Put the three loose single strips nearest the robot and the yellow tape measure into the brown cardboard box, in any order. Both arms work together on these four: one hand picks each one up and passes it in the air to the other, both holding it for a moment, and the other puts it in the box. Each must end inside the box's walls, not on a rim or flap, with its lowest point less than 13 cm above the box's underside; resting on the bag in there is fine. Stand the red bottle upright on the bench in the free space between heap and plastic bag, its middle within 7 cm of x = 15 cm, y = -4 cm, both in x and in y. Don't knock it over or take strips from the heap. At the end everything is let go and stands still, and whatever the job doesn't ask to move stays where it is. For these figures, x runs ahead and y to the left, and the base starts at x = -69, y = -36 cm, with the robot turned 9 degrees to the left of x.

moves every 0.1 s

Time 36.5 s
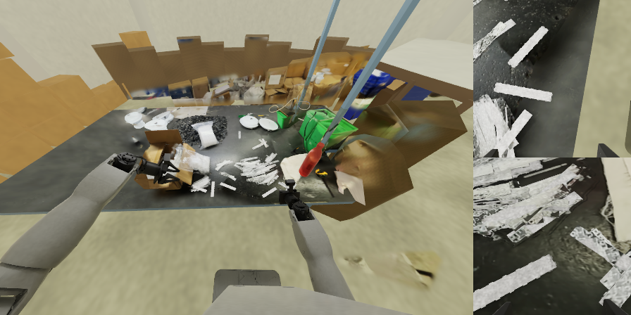C549 R567685347498559581600498503048e575655195 L428641343569571518525500403052e374606226 E500549

R456489522502497508500e496503522
R452487522502496509500e496503524
R450485523503496508500e495502526
R448485522502496508500e495502527
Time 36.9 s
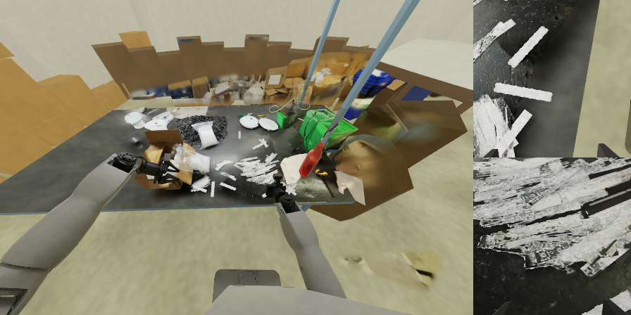C549 R547681355487556582599510509048e574656204 L428641343569571518525500403052e374606226 E500549

R444485521502496509500e494501529
R443483520502495509500e494500530
R442483517501495509500e495499531
R441483515500495508500e495498532
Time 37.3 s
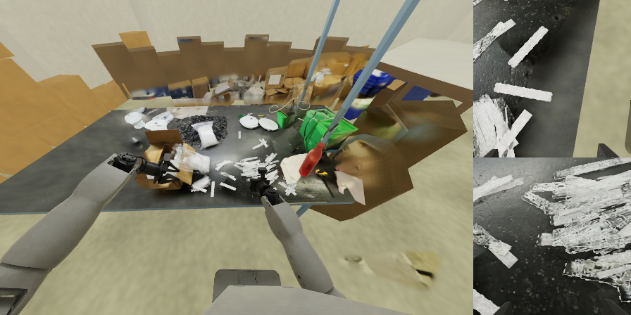C549 R523676361474553581596523515048e572656215 L428641343569571518525500403052e374606226 E500549

R440482514499495507500e494497534
R441482512499495507500e494496534
R442482509499494507500e494495534
R443485505498494505500e495494534
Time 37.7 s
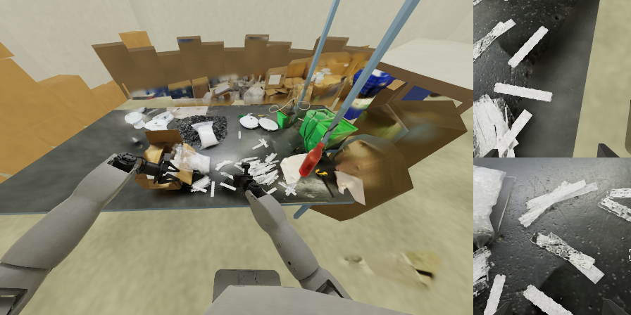C549 R497670364463553576592533522048e569655227 L428641343569571518525500403052e374606226 E500549

R445488503497495504500e495493534
R446488501497494503500e495492535
R450490500497495502500e495491534
R454492498497495501500e496490534
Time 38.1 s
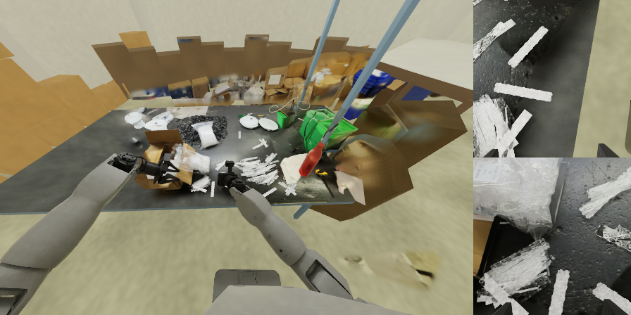C549 R475668362455555570588538527048e567652240 L428641343569571518525500403052e374606226 E500549

R457495496496495500500e496489533
R461498494496496499500e496488532
R465500494496496498500e496487532
R469502494495496497500e497486532
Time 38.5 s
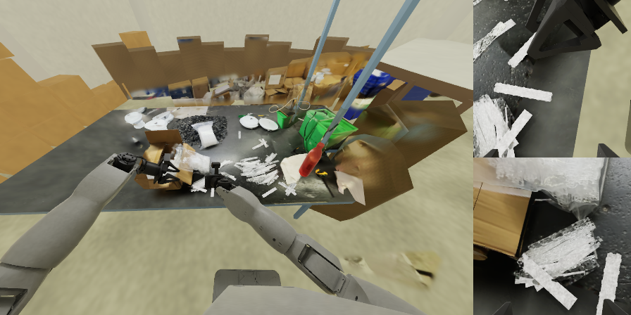C549 R458670357451561562587539530048e566647252 L428641343569571518525500403052e374606226 E500549

R475504495496497496500e497485531
R479505495496498495500e498485529
R484508495496498494500e498485528
R487509496496498494500e498484527
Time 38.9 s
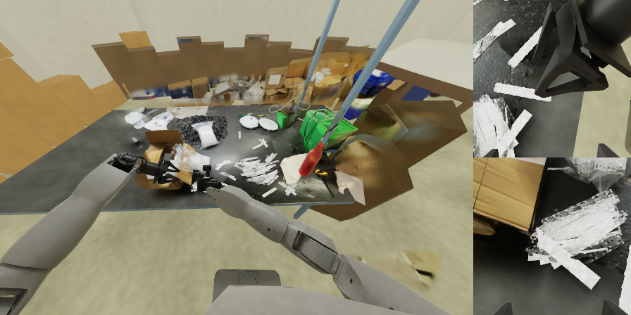C549 R449674352454569555589534531048e565642263 L428641343569571518525500403052e374606226 E500549

R492510498497499494500e498484526
R496510500497500493500e499484525
R499511500497500492500e498484523
R502510502497500492500e498484522
